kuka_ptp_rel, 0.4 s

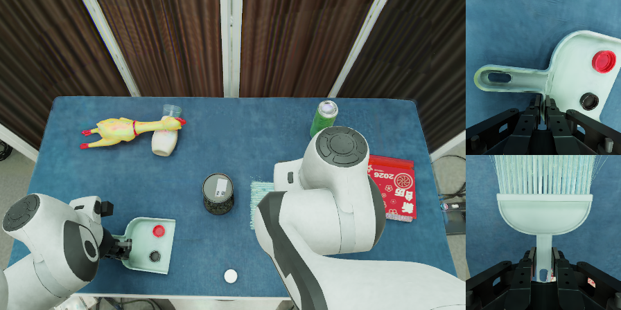R joints -35 -10 46 -153 5 145 -129, 407 -192 137, 0 -8 -100, 100 1 0, 19. L joints 12 0 -9 -168 -31 158 -20, 283 261 31, -11 -21 -97, 16 -97 19, 5. Camera 221 -31 873, 38 3 -93, 4 -100 -1

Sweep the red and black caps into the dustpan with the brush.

R: PTP_REL {A1 0.39, A2 -1.65, A3 -5.96, A4 -6.98, A5 5.69, A6 4.54, A7 -3.89}
R: GRIP(0.1)
L: PTP_REL {A1 0.00, A2 0.04, A3 0.00, A4 0.05, A5 0.00, A6 -0.05, A7 0.06}
L: GRIP(0.2)
